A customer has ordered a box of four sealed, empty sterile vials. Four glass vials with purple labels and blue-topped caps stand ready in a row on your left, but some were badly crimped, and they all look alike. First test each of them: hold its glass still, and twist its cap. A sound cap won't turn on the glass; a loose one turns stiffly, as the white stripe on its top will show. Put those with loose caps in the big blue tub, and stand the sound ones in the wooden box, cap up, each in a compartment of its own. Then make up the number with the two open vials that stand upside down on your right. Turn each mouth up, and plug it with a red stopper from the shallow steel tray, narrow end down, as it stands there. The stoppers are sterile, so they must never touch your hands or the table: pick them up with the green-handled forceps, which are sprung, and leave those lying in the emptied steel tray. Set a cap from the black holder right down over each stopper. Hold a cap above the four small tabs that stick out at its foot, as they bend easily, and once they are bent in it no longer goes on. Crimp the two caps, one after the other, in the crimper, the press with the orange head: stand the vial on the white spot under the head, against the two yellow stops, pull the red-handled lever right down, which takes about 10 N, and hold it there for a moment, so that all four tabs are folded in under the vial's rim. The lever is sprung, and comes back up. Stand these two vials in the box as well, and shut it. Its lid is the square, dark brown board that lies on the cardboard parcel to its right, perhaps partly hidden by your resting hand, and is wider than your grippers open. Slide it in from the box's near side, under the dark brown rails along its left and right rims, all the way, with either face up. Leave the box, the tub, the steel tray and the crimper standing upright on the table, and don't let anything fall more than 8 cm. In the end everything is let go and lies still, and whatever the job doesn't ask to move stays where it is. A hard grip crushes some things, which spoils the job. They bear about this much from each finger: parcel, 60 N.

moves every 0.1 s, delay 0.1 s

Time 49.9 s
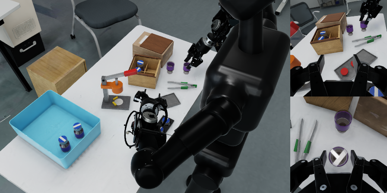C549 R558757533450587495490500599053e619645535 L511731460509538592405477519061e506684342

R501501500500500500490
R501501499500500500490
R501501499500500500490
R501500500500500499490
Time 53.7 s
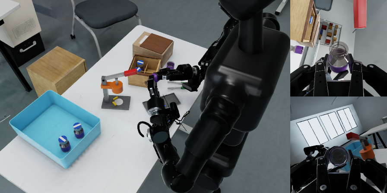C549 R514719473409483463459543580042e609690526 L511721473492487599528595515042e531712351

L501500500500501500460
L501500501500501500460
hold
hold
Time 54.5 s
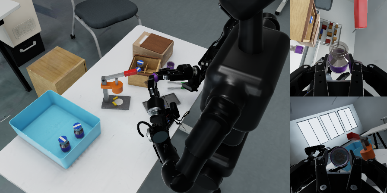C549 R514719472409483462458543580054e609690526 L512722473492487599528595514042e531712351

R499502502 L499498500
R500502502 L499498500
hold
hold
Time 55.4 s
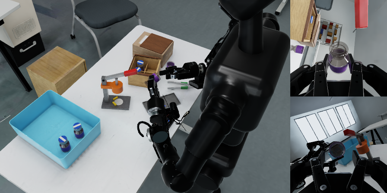C549 R523723479408492461462543582062e616684529 L512722473493487599528595514042e530712351

R521521558519503474500 L488511489493503517490e491493492
R518519559520502473500 L478519482489504525490
R518518557519501473500 L474522479487505531490
R517517559520502474500 L471523477486505533490
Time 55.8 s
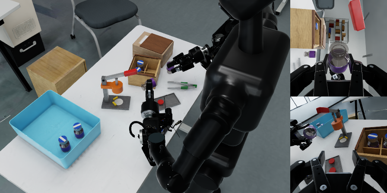C549 R532733501414538467478531592062e628663534 L507727468500497600500600503042e526708348

R517516558520502474500 L472522477486506533490
R515515556519501475500 L471522477487506533490
R514515556519501475500 L471522477487505534490
R509510543514501481500 L472522477487505533490
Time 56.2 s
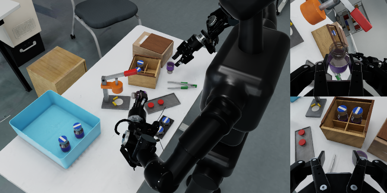C549 R541743524438577485488510599062e629653534 L496736459506519598453587486042e517699344

R504505527509501488500 L472520477487506533490
R501503513505500494500 L471520477487505533490
R499500503 L471520477487505533490
L473520477487506532490
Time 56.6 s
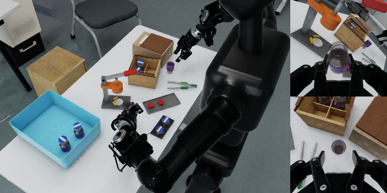C549 R543745534450587495490500600062e626653535 L485745449500539592416551479042e512692341

L473519478488506532490
L477522482490504527490
L482524485492503521490
L490527491495502511490
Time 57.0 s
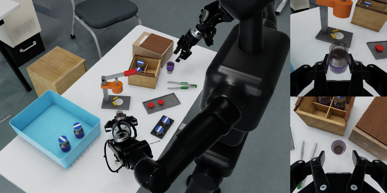C549 R543745534450587495490500600062e626653535 L475754441488552585402508481042e510689340

L496528497498500504490
L500520500
L501512500
L500507500
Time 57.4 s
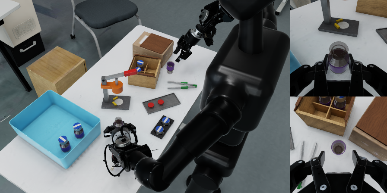C549 R543745534450587495490500600062e626653535 L473763440485553583402500482042e511692342

L500506500
L501504499
L501502499
hold
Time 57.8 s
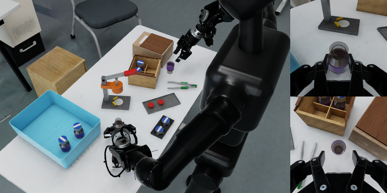C549 R543745534450587495490500600062e626653535 L473764440484553583402500481042e511693343

hold
hold
hold
hold
R494511500 L500501499500500500520
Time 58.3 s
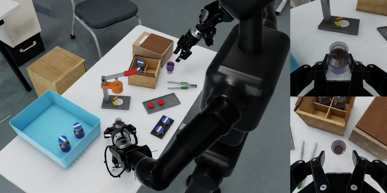C549 R543745534450587495490500600062e625653535 L473764440484553583402500482042e511693343

R488521499 L500501499500500500520
R485528498 L502492490500500500517
R484530498 L504483480
R490520499500500500495 L501480475
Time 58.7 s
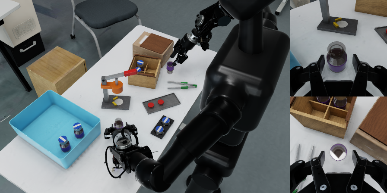C549 R538753534450587495490500600062e620658536 L475762438485553584402500482060e511691341

R496510499500500500495 L501481475
R499503501500500500490 L500489485
R500502501500500500490 L499497494
R500501501500500500490
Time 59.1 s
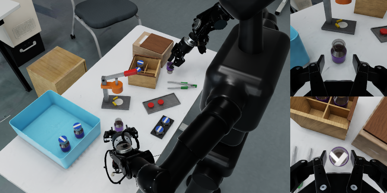C549 R536757534450587495490500599053e617661536 L475757430484553583402500482061e513686333

R500501501500500500490
R500501501500500500490
R500501501500500500490
R500501500500500500490
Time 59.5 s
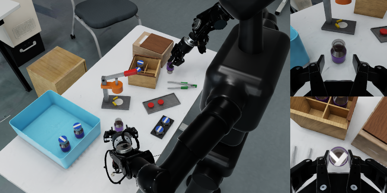C549 R536757534450587495490500599042e617661536 L475756430484553583402500482061e513685333

R500501500500500500495
R500501500500500500495
R500488499500500501495 L507490505503499491500
R500476498499500501505 L513480510507497483500
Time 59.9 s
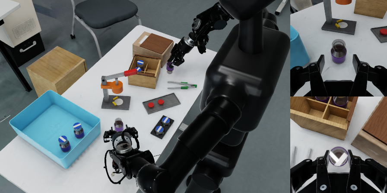C549 R536757533450587494490501599042e617661536 L476756431486553584402503481061e513685333

R493466486493500511500 L519471515510495476500
R487463472487500521500 L523468518512495470500
R491467462483500525500 L525472519513495468500
R491468460482500527500 L525477519513494468500
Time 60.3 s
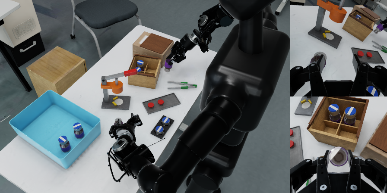C549 R532744525434573483488512599042e624658535 L484744437498542591413543478061e513685332

R491470458481499527500 L527480520513494468500
R491470457480499527500 L527481520513494468500
R490471455480499528500 L527483520513495468500
R489471456480499528500 L527484520513495467500
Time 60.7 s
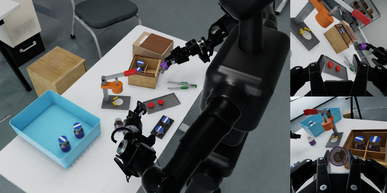C549 R528730507411532467477531592042e627664534 L494735445505522597446582484061e516691333

R487474454481498526500 L526485520513494467500
R485476453483498524500 L527485519513494468500
R480485450488499516500 L528485520513495467500
R475494449493500510500e483546478 L527485520513495467500
